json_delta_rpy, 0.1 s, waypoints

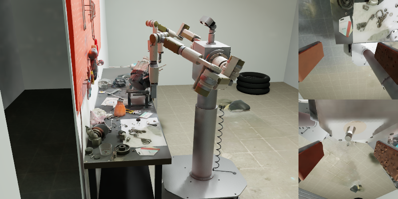R 308 -479 360, -2 -1 -100, 66 -75 0, 84. L 430 361 364, 0 -5 -100, -5 -100 5, 84. Camera 609 1837 867, -10 -93 -34, -99 11 0

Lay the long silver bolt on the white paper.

{"right": {"position": {"x": 0.1, "y": -0.1, "z": 0.0}, "rotation": {"roll": -0.1, "pitch": 0.0, "yaw": -0.1}}, "left": {"position": {"x": 89.6, "y": -77.7, "z": -30.8}, "rotation": {"roll": -5.6, "pitch": -5.2, "yaw": -13.5}}}
